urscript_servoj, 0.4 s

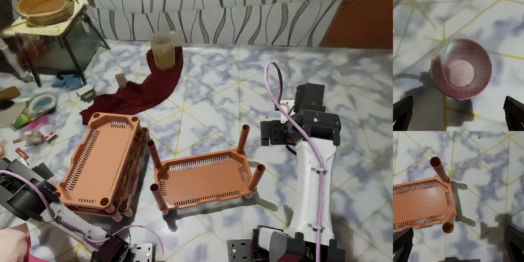R joints -14 73 91 -79 -5 -11, 273 -282 459, 49 -3 -87, -3 -100 1, 90. L joints 57 124 73 -5 8 11, 295 636 153, 41 38 -83, 68 -73 0, 89. Camera -112 -31 1061, 56 0 -83, -3 -100 -2
servoj([-0.2409, 1.2801, 1.5882, -1.3704, -0.0920, -0.1896]) # right
rq_move(0) # right
servoj([0.9905, 2.1604, 1.2692, -0.0951, 0.1345, 0.1941]) # left
rq_move(1) # left

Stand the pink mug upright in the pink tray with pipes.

servoj([0.9812, 2.3118, 1.3370, -0.0264, 0.1354, 0.1858]) # left
rq_move(0) # left
